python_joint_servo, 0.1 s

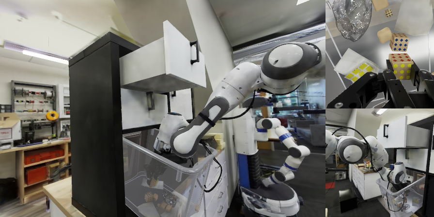R joints -16 50 20 -87 -26 158 32, 804 23 89, 40 5 -91, 24 96 16, 28. Camera 370 518 398, 57 -82 5, -82 -57 -6
arm.servo_j([-0.276, 0.878, 0.341, -1.525, -0.451, 2.759, 0.561])
arm.gripper.move(0.028)

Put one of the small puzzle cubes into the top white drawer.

arm.servo_j([-0.272, 0.887, 0.340, -1.509, -0.450, 2.756, 0.563])
arm.gripper.move(0.000)
